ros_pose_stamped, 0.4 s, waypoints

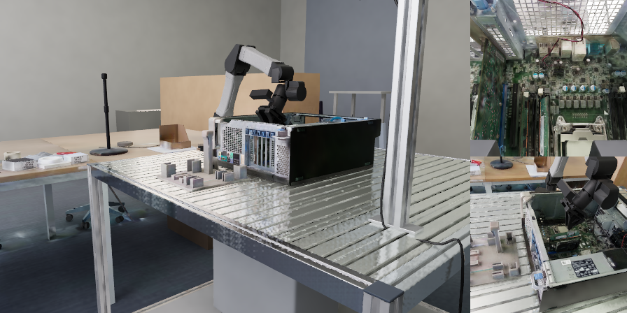R 341 164 98, 32 -46 -83, -86 -51 -5, 22. Camera 1677 -135 283, -98 12 -18, 12 99 0
pose: {position: {x: 0.3410, y: 0.1639, z: 0.0979}, orientation: {x: 0.828, y: -0.479, z: 0.264, w: 0.122}}
gripper: {position: 0.0224}

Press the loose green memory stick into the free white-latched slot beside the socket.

pose: {position: {x: 0.3505, y: 0.1568, z: 0.0899}, orientation: {x: 0.824, y: -0.479, z: 0.269, w: 0.137}}
